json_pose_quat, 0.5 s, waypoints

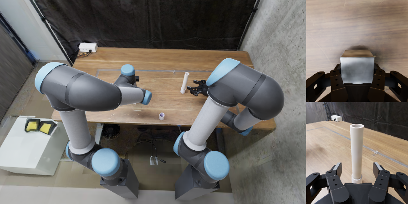R 527 -204 132, 65 66 -38, 71 -70 0, 60. L 470 192 27, -1 0 -100, -5 -100 0, 47. Camera -195 29 1016, 55 2 -84, 3 -100 0
{"right": {"position": [0.527, -0.204, 0.132], "rotation": [0.215, -0.766, -0.320, -0.515], "gripper": 0.060}, "left": {"position": [0.470, 0.192, 0.027], "rotation": [0.002, -1.000, 0.025, 0.004], "gripper": 0.047}}

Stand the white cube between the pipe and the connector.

{"right": {"rotation": [0.215, -0.766, -0.319, -0.514]}, "left": {"position": [0.481, 0.167, 0.056], "gripper": 0.007}}
